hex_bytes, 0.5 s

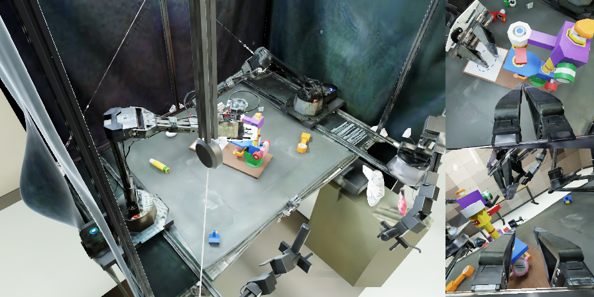R -10 866 974, 42 -11 -90, -79 45 -42, 27. L 48 816 884, 11 70 70, 99 -1 -15, 0. Camera 1017, 0 71 71, 100 0 0

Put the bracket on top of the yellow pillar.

84A5DC6C84FA4A28AA5CC83290B56A8C4B12A78FFF
